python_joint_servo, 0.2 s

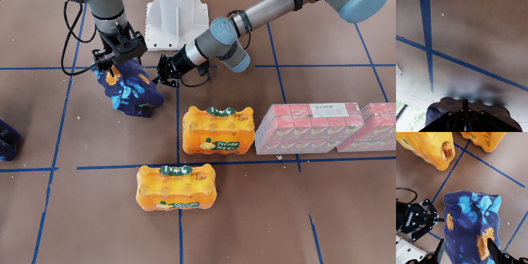R joints 27 -62 119 -105 107 40, 339 -162 162, 0 0 -100, 51 -86 0, 87. L joints -15 -128 -73 -163 -99 158, 296 -85 38, 8 -74 -67, 93 30 -22, 0. Camera 852 -4 791, -42 7 -90, 6 100 5
right.servo_j([0.469, -1.086, 2.069, -1.834, 1.870, 0.693])
right.gripper.move(0.087)
left.servo_j([-0.264, -2.238, -1.279, -2.839, -1.732, 2.749])
left.gripper.move(0.000)

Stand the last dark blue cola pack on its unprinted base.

right.servo_j([0.400, -1.001, 2.063, -1.898, 1.825, 0.747])
left.servo_j([-0.255, -2.054, -1.514, -2.786, -1.724, 2.752])
